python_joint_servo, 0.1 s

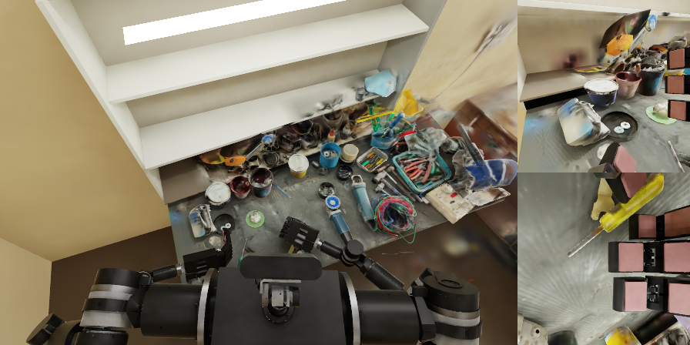R joints 125 -71 -147 -79 -48 -16 52, 429 -95 50, -14 66 -74, 96 27 5, 6, tips -19 94 158, -30 118 147, -38 114 102, -35 134 79. L joints 89 42 115 125 82 35 124, 309 292 185, 16 -28 -95, -77 57 -29, 86, tips -28 -95 161, 1 -187 192, -7 -209 166, -7 -227 136. Camera -111 25 1467, 55 4 -84, 3 -100 -2
right.servo_j([2.176, -1.232, -2.570, -1.385, -0.837, -0.283, 0.915])
right.gripper.move(0.006)
right.move_thumb(-0.019, 0.094, 0.158)
right.move_index(-0.030, 0.118, 0.147)
right.move_middle(-0.038, 0.114, 0.102)
right.move_ring(-0.035, 0.134, 0.079)
left.servo_j([1.546, 0.737, 2.009, 2.174, 1.429, 0.605, 2.162])
left.gripper.move(0.086)
left.move_thumb(-0.028, -0.095, 0.161)
left.move_index(0.001, -0.187, 0.192)
left.move_middle(-0.007, -0.209, 0.166)
left.move_ring(-0.007, -0.227, 0.136)

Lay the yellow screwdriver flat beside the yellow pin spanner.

right.servo_j([2.099, -1.131, -2.487, -1.449, -0.803, -0.302, 0.878])
right.gripper.move(0.005)
right.move_index(-0.030, 0.119, 0.148)
left.move_thumb(-0.029, -0.095, 0.162)
left.move_index(0.002, -0.187, 0.192)
